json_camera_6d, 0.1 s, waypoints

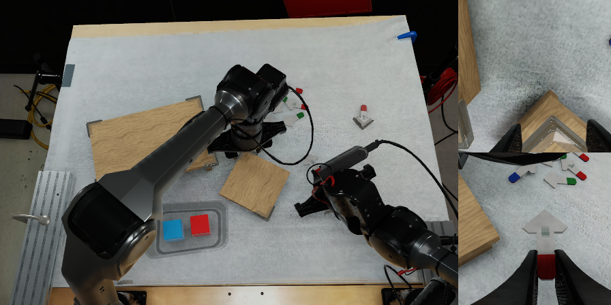R 181 43 769, -20 -41 89, 87 -49 -3, 12. L 34 -5 809, 2 36 93, 96 -28 8, 44. Camera 837, -2 -36 -93
{"right": {"position": [0.181, 0.043, 0.769], "rotation": [-0.450, -0.769, -0.454, 0.870, -0.493, -0.028], "gripper": 0.012}, "left": {"position": [0.034, -0.005, 0.809], "rotation": [-0.290, -0.892, 0.347, 0.957, -0.278, 0.084], "gripper": 0.044}}

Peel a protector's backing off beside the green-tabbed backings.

{"right": {"position": [0.193, 0.017, 0.786], "rotation": [-0.429, -0.807, -0.406, 0.882, -0.471, 0.005], "gripper": 0.000}, "left": {"position": [0.027, -0.025, 0.820], "rotation": [-0.313, -0.884, 0.348, 0.949, -0.306, 0.077], "gripper": 0.001}}
